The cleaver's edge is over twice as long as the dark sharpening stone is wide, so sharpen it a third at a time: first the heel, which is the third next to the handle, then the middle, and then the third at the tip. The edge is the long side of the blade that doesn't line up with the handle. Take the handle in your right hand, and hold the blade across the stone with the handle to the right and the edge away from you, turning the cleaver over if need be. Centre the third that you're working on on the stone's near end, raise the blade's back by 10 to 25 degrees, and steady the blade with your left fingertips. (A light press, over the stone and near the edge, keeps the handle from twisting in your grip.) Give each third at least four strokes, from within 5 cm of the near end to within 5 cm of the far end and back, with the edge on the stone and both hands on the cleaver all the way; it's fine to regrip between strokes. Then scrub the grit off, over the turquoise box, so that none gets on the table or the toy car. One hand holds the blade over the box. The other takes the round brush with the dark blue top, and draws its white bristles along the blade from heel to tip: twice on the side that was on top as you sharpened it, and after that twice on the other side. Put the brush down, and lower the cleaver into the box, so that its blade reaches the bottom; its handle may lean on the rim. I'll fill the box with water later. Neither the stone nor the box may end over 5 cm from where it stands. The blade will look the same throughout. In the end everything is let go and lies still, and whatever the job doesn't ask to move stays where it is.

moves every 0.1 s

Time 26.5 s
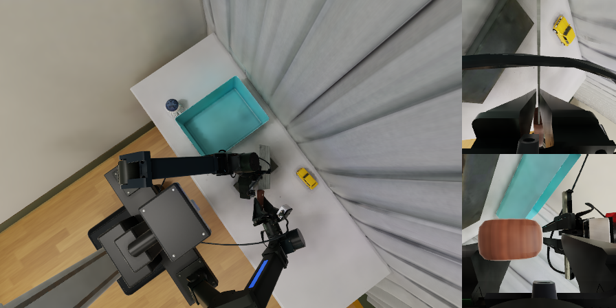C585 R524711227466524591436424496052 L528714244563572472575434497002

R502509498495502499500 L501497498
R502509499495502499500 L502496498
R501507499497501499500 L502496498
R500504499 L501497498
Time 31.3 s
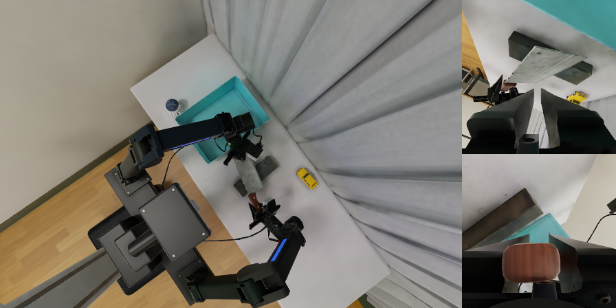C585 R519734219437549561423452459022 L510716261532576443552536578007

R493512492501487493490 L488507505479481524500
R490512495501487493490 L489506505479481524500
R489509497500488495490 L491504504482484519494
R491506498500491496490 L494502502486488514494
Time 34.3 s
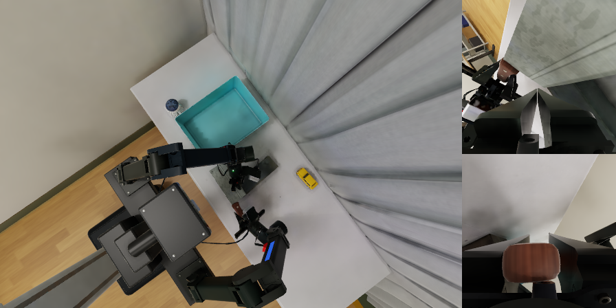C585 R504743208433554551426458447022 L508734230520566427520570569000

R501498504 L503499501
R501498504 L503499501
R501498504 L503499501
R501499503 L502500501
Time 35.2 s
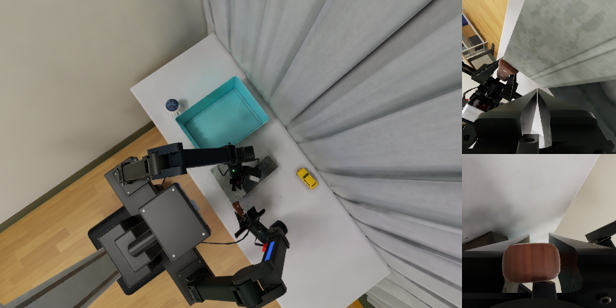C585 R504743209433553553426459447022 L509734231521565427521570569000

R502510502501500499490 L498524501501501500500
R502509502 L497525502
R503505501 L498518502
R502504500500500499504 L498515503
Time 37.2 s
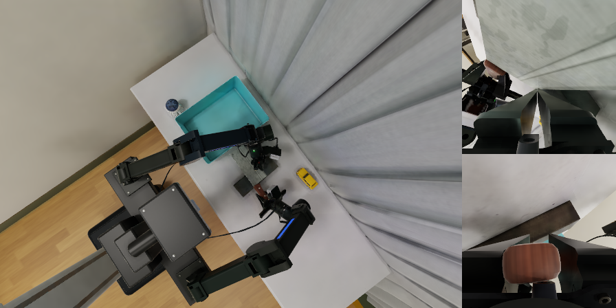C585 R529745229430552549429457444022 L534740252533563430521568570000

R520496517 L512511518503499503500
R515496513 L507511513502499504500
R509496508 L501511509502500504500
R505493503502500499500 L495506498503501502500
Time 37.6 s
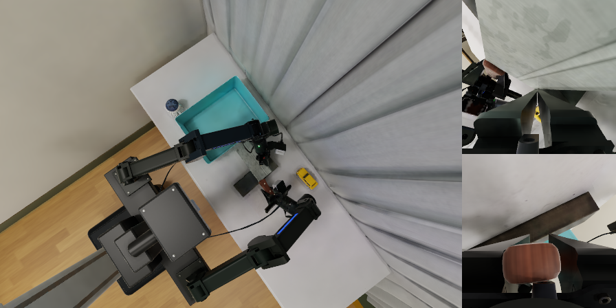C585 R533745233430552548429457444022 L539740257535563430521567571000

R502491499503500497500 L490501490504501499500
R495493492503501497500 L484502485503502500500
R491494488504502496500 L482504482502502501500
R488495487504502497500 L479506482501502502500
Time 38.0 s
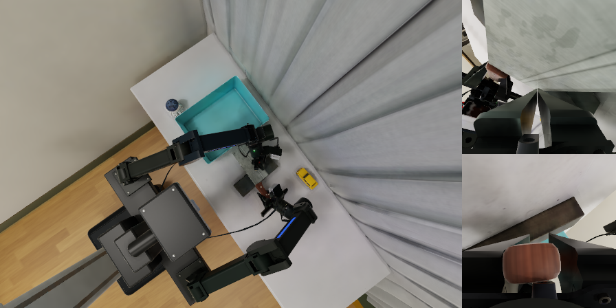C585 R528744228430553548429457444022 L533739251534563430523566571000

R487496488504502497500 L479506483501501503500
R487495488504502497500 L478506484501501503500
R487495488504502497500 L478506483501502503500
R487495488503502497500 L478506483502502503500
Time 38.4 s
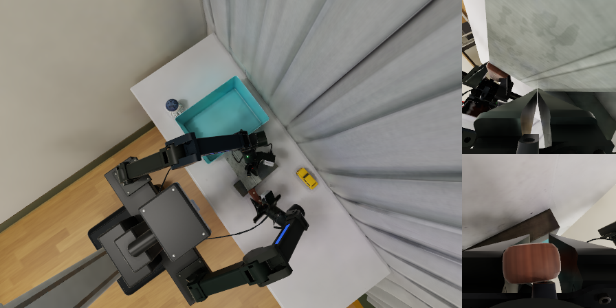C585 R521744222431553549428457445022 L526739245531563429523567570000

R486495488503502498500 L478506483502502504500
R486495488503502498500 L478507484502502504500
R485496488504502498500 L477507484501502503500
R485496488504502498500 L477507484502502503500
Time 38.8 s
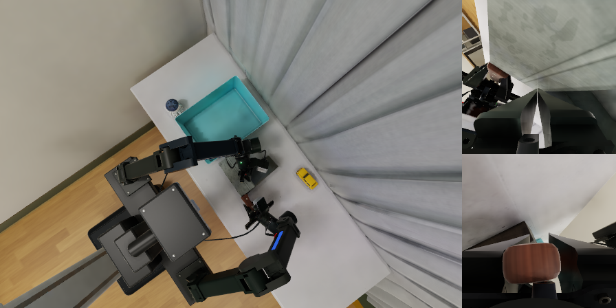C585 R513744216431553550428457446022 L518739238528563428524568569000

R485495488504502498500 L477506483502502503500
R486495488504502497500 L478506484502502504500
R485496488504502497500 L478507484502503504500
R489496492504502498500 L481507488502502503500
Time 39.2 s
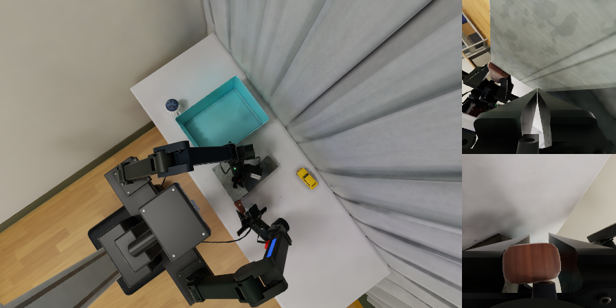C585 R505744209433554551426457447022 L511739232525563427525569568000

R493495496504502498500 L485507491502502503500
R502497503503501500500 L496510503502500505500
R506498508502501503500 L503514512502498507500
R513497514502500503500 L509513518502498506500
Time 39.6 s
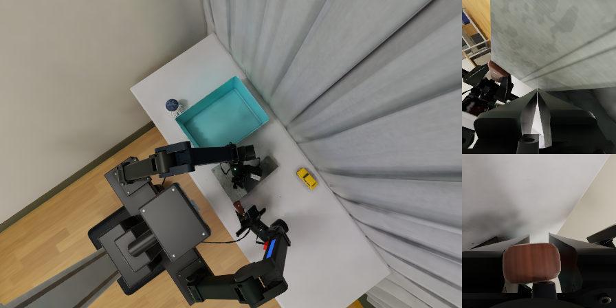C585 R505745210432553551427457447022 L512740232523563426523571567000

R516496517502500502500 L511511520503498504500
R520496519 L512510520504498502500
R521496519502500501500 L513510519504498502500
R522495519 L513509519504498502500
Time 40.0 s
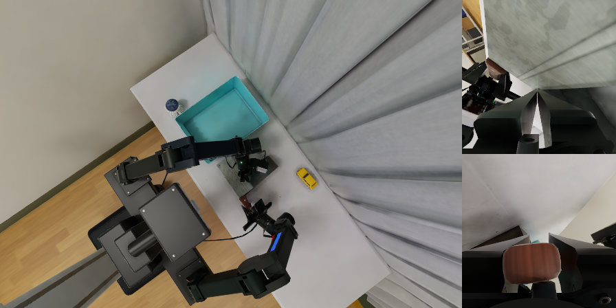C585 R513745216431553550428457446022 L519740239526563427521570568000

R521495519502500501500 L513510519504498502500
R521495518 L512510519503498502500
R521495518501500502500 L512510519503498502500
R521495518 L512510518503499502500
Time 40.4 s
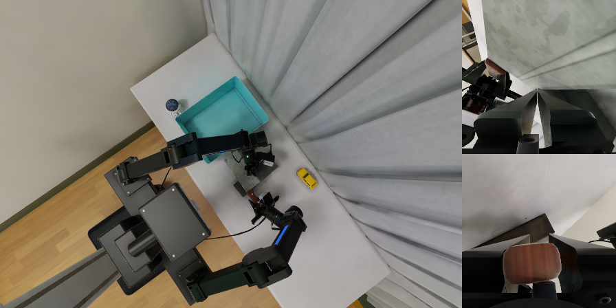C585 R521745222431553549428457445022 L527740246530563428521569569000

R520495518501500501500 L512510518503499503500
R520495518 L512510518503499503500
R520495518501500501500 L512510518503498503500
R520495517 L511510517503499503500
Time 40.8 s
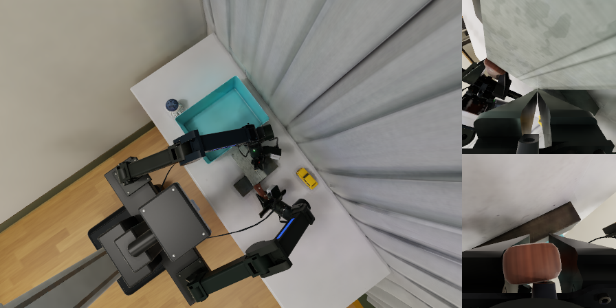C585 R529745229430553548429457444022 L534740253533563430521568570000

R520495517501500501500 L511510517503499503500
R515495513 L506511513502499503500
R510495509 L501511509502499504500
R504492503502501500500 L495506498503501501500
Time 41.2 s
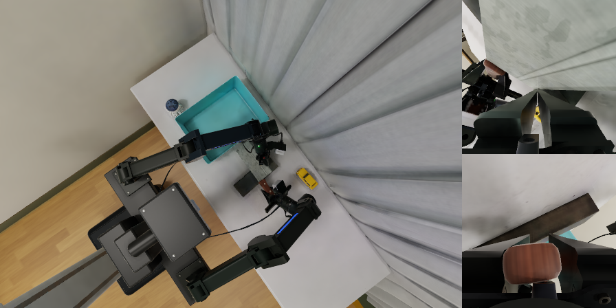C585 R533745233429553547430457444022 L539740257535563431521567571000

R501490500504501497500 L490501490504501499500
R495491494504502497500 L484502485503502500500
R492493490504502496500 L482504482502502501500
R489494487504502497500 L480506482501502503500
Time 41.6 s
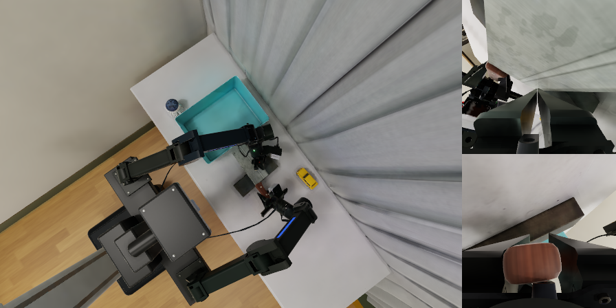C585 R528744228430553548429457444022 L533739251534564431523566572000

R487495488504502497500 L478507482501502503500
R487495488504502497500 L478506483501502503500
R487495489504502497500 L478506483501502503500
R487495488504502498500 L478506483501502503500
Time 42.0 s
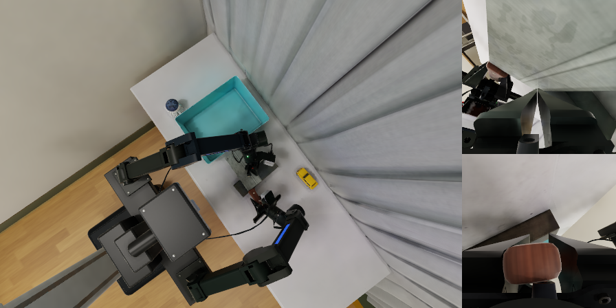C585 R521745222431553549428457445022 L526739245531563429524567571000

R486495488504502498500 L477507483501502504500
R486495488504502498500 L477507483501502504500
R486495489504502497500 L477507483502502504500
R486495489504502497500 L477507483502502503500
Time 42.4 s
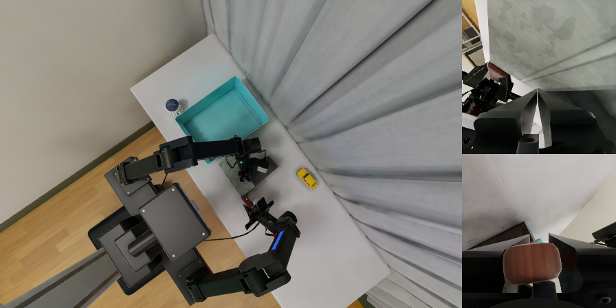C585 R513744215431553549428457446022 L518739238528563428524568569000

R485495489504502497500 L477507483502502504500
R485495489505503498500 L477507483502502504500
R485495489505503498500 L477507484502502504500
R490495493505503498500 L481507488502502503500
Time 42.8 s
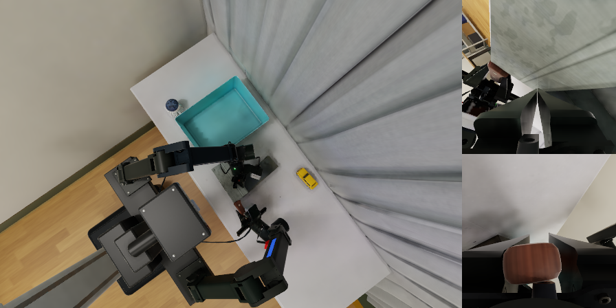C585 R505745209433554550426458447022 L511739232525563427525569568000

R494494497505502498500 L486506492502502503500
R499494502504502500490 L493492498502501504500
R501493504503501501490 L497477501502500505500
R502493504503501501490 L498481502502500504500
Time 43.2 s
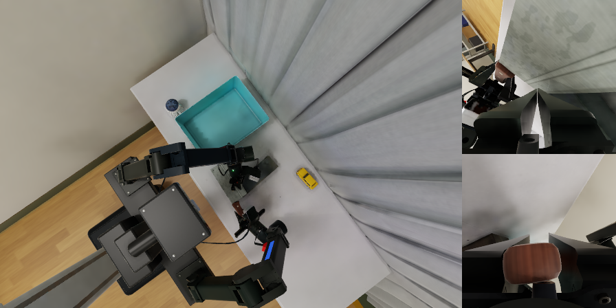C585 R504743209434553553425459447022 L509735231522565427522569568000

R500496500 L500490501
R499498499 L498501501
R500498499 L498502501
hold
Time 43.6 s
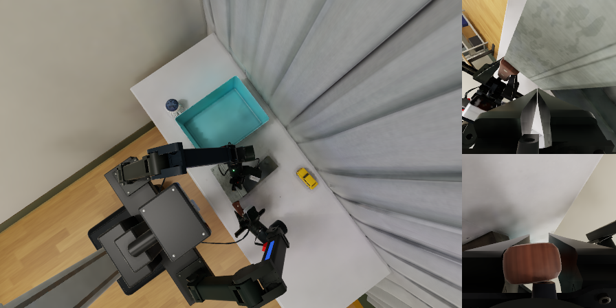C585 R504743209433552553426459447022 L509734231521566427522569569000

R500498499
hold
hold
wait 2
R496506499497502503490 L499512499501502498500
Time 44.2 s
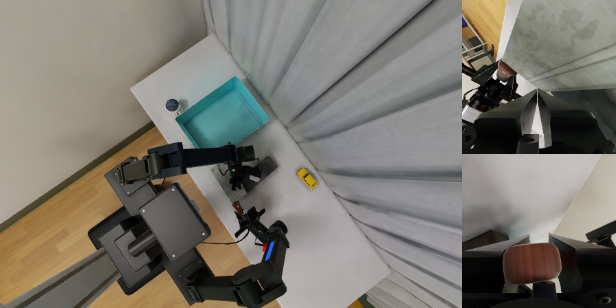C585 R504743209433552553426459447022 L508734231521566428522569569000

R492511498495503506490 L498523499501504495500
R494511499496503505490 L498524500501504496500
R497507501 L499518500501502498500
R500503502500500500504 L499514502
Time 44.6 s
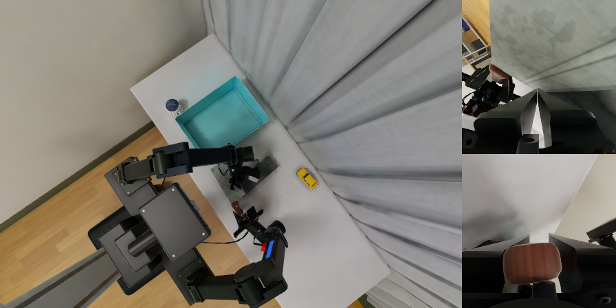C585 R502745208432551553426454450022 L509739231522564426528568567000

R499504502 L496515503
R503501505499500501500 L499513508503499503500
R507499507499500502500 L503512512503499504500
R514499512 L508512517504498504500
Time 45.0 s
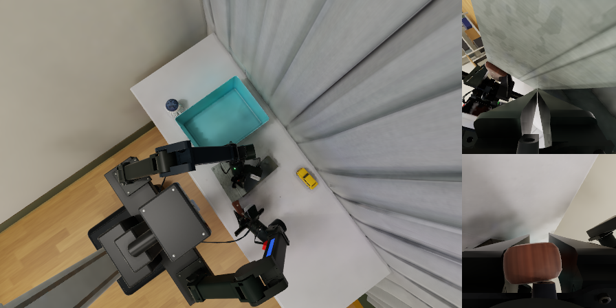C585 R503744210431550552428452450022 L512740232523562425529569566000

R520499516500499500500 L511511519504497503500
R523498518 L513510520504497503500
R522498518 L513510519504497503500
R522497517500500500500 L512510519503497503500
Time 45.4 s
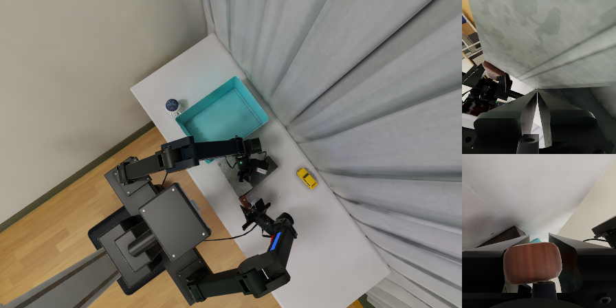C585 R511744216430551551428452449022 L519740239527563427527568568000

R522496518 L512510519503497503500
R522497518501499500500 L512510519503498503500
R522497518 L512510518503498503500
R522497518 L512510518503498503500
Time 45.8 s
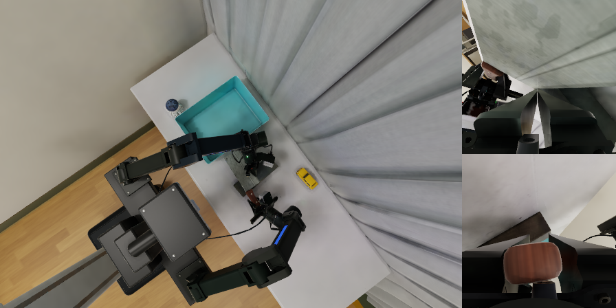C585 R519744222430551549429452449022 L527740246530563428527566570000

R522497518 L512510518502498503500
R522497518501500501500 L512510518502498503500
R521497518 L511509518502498503500
R520497518 L511510517502498503500
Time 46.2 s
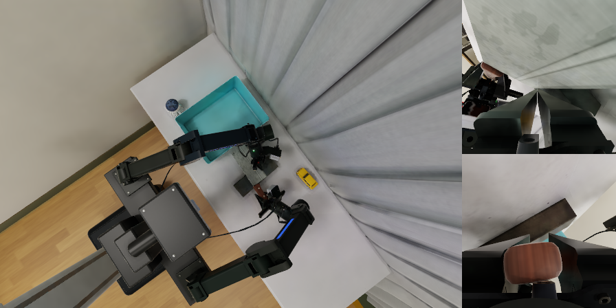C585 R527745228429551548430452448022 L534740253533563430527565571000

R520497518501500501500 L511510516502498504500
R516497515 L507510513502498504500
R510497510 L502510509501499504500
R504494504502501499500 L495506498502500502500
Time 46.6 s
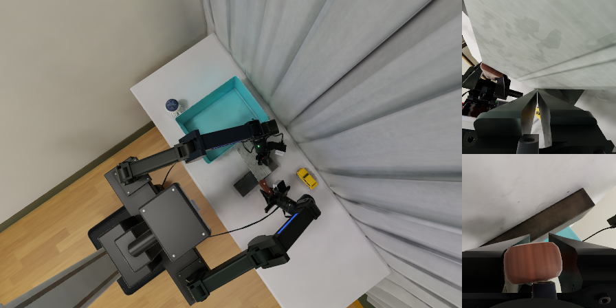C585 R532744232428551548430451447022 L539740257534563431526564572000

R501492501504501496500 L490501489503501499500
R495494495504501496500 L485501484503501500500
R492495491504502496500 L483503482501501501500
R488495489504502497500 L480505482500501503500
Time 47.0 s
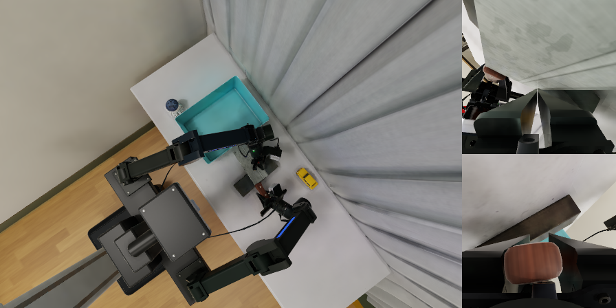C585 R527744228429552548430452448022 L533739251534564431528563573000

R487496489504502497500 L479505482500501503500
R487495489504502497500 L479505483500501503500
R487495489504502497500 L479505483500501503500
R487495489504502498500 L478505483500502503500
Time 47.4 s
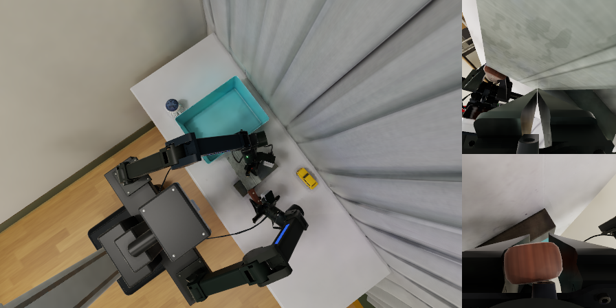C585 R519744222430552548429452449022 L525739245531564430529564571000

R486496490504502498500 L478506483501502503500
R485496490505503498500 L478506483501502503500
R486496490505503497500 L478505483501501503500
R486495490505503498500 L478505483501501504500
